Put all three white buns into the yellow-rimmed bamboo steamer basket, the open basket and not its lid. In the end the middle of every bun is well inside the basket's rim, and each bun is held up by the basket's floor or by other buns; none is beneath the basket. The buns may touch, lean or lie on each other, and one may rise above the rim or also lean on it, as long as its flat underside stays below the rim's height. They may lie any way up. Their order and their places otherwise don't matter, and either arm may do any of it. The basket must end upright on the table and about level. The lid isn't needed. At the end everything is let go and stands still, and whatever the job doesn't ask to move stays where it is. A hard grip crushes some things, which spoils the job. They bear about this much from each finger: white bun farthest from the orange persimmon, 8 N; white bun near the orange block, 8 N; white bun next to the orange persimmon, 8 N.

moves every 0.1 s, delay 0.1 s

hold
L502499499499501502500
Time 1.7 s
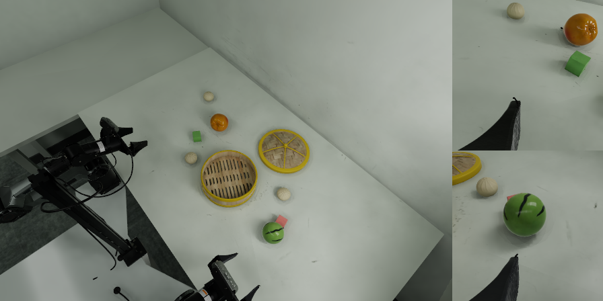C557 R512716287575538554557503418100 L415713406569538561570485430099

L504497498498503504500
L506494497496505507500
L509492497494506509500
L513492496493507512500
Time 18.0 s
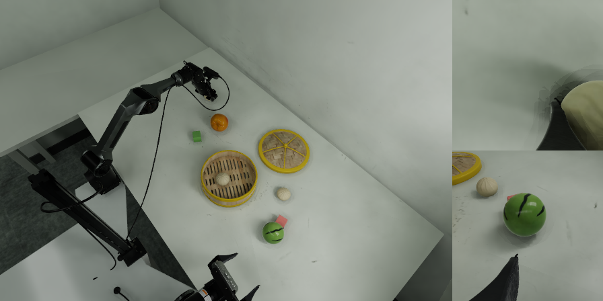C557 R512716287575538554557504418100 L477745489523593528576501435044

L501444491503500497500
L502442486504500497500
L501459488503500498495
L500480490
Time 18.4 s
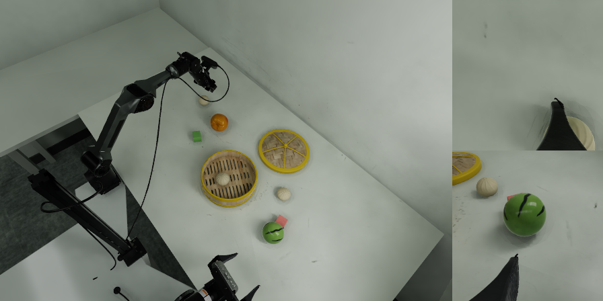C557 R512716287575538554557504418100 L478726488528590533576500435043

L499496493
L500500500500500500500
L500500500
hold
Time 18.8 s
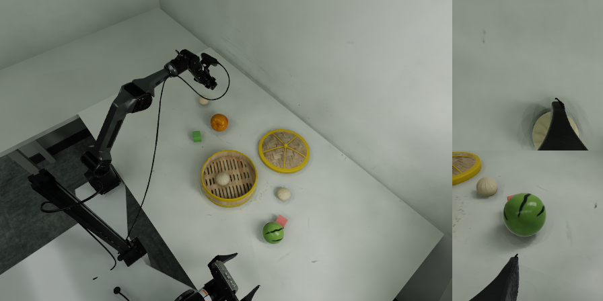C557 R512716287575538554557504418100 L478725487529590533576500435043

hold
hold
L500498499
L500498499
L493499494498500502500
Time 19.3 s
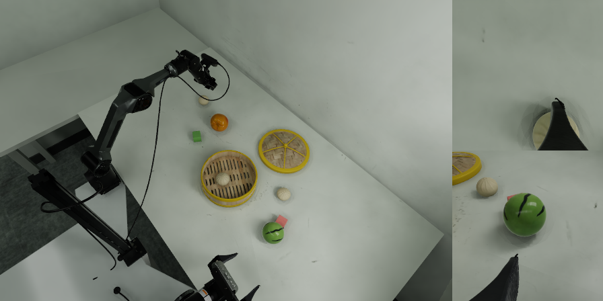C557 R512716287575538554557504418100 L478726487528590533576500435043

L477502482494500506500
L462504469490500510500
L461505467490500510500
L473503479493500507500
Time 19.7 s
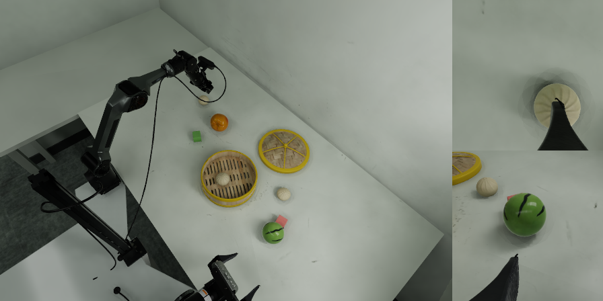C557 R512716287575538554557504418100 L470726479522594526576500435043

L486502491497500503500
L493501497
L495501498
L497500500
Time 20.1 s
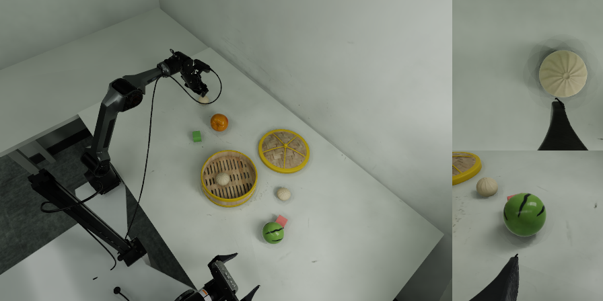C557 R512716287575538554557504418100 L467727476520595524576501435043

L498499500
L498499501
hold
hold
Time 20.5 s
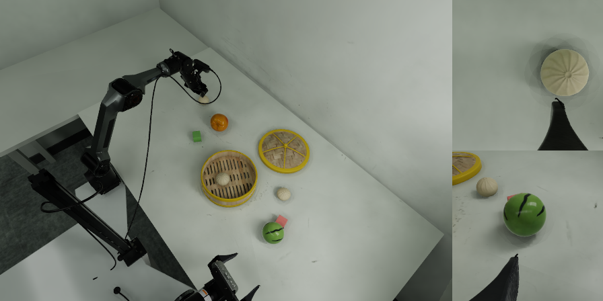C557 R512716287575538554557504418100 L467727477520595524576501435043

hold
hold
hold
L501512504499500501535
L503523508499500501535
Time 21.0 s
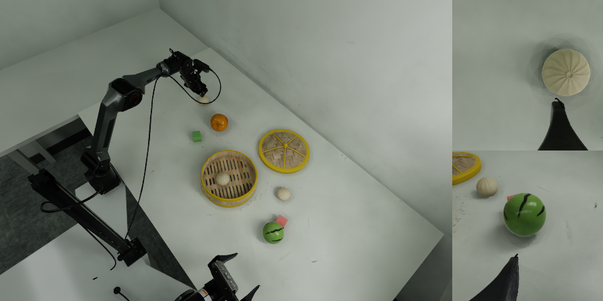C557 R512716287575538554557504418100 L467727477520595524576501435049

L505533511499500501521
L506538511
L506531510
L507525509
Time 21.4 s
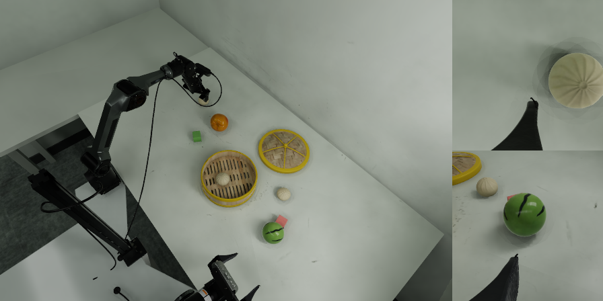C557 R512716287575538554557504418100 L467736479518596522576501435076

L507520509
L507519508
L505516506
L504514505
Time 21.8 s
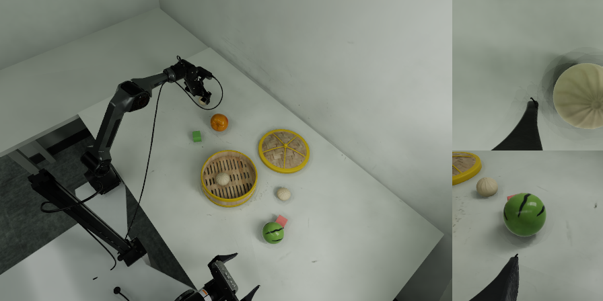C557 R512716287575538554557504418100 L468741481518596522576501434076

L504513505
L505514505
L505513505
L504513505
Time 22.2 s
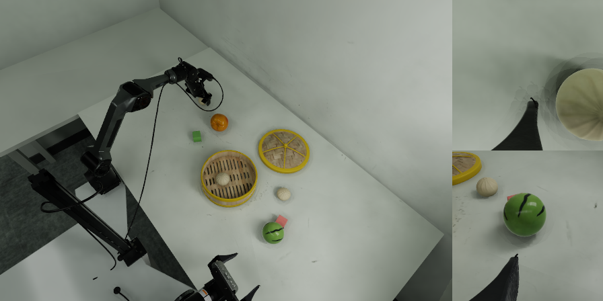C557 R512716287575538554557504418100 L469743481518596522576501434076

L504512504
L504510504501500499466
L503508503501500499466
L503506503501500499479
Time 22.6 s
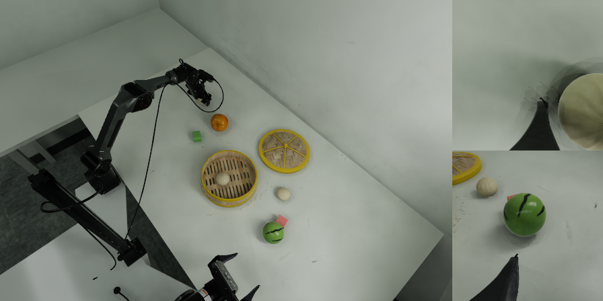C557 R512716287575538554557504418100 L469745482518596522576501434047

L502506502
L502506502
L502506502
L502506502
